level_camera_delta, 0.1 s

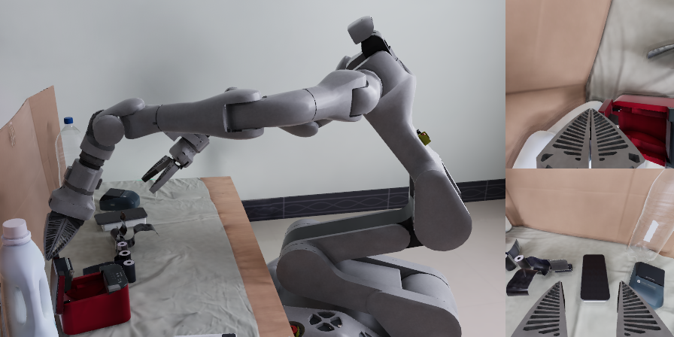R -334 705 1789, -71 64 -31, -39 1 92, 95. L -483 672 1250, -44 88 -18, 81 48 34, 0. Base. Camera 840, 0 34 94, 100 0 0

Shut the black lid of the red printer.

R497497506501501501502 L525500510500500499500 B500500500
